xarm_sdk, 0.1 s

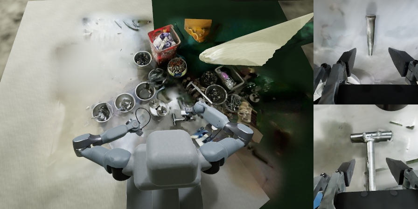R 370 -234 117, -1 32 -95, 100 0 -1, 60. L 295 244 118, 15 14 -98, -70 71 0, 59. Camera 26 43 1481, 34 -2 -94, -7 -100 0
right.set_servo_cartesian([370.3, -234.4, 116.6, -179.5, -18.4, 90.1])
right.set_gripper_position(503)
left.set_servo_cartesian([295.4, 244.0, 118.1, -179.8, 12.1, -135.4])
left.set_gripper_position(497)

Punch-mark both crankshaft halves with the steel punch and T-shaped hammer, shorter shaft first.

right.set_servo_cartesian([373.3, -234.5, 118.6, -179.7, -18.5, 90.0])
left.set_servo_cartesian([295.0, 244.8, 118.6, -179.8, 12.0, -135.2])
left.set_gripper_position(501)
